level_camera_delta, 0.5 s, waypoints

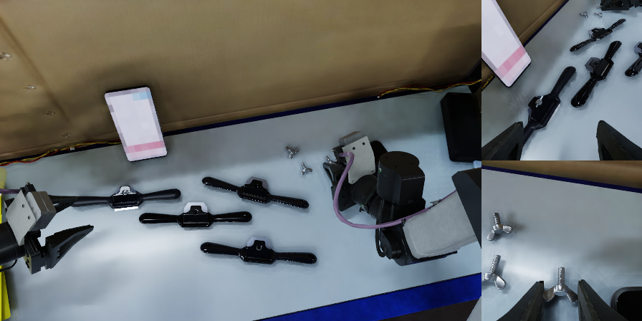R 183 726 322, -38 55 74, 89 1 45, 24. L -264 628 189, 74 44 51, 57 -1 -82, 53. Camera 739, 0 91 42, 100 0 0

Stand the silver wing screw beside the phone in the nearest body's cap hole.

R493433490491505498496 L500500500500500500499
